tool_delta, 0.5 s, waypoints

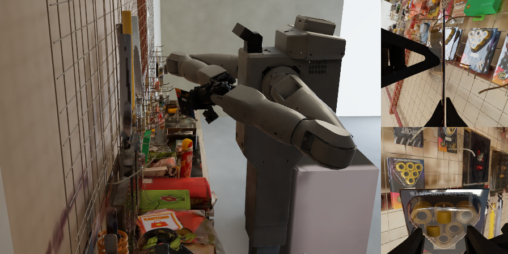R -6 537 1716, -73 27 -63, 66 0 -75, 42. L -4 494 1669, -55 32 77, -73 27 -63, 3. Camera 1078, 0 34 94, 100 0 0

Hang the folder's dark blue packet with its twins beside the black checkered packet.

R498483521512500503458 L489527518511504505497
